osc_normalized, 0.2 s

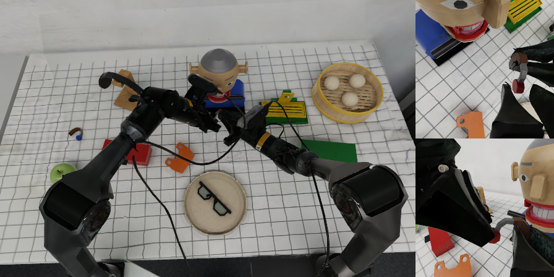R 413 -38 168, 69 71 -13, 69 -70 -18, 12. L 388 4 188, 27 -45 -85, -67 -72 16, 27. Camera 4 3 857, 44 1 -90, -3 -100 -3

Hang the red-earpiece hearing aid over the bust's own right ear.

[0.000, 0.000, 0.000, 0.000, 0.000, 0.000, 0.86, 0.013, -0.011, -0.029, 0.000, 0.000, 0.000, 0.44]
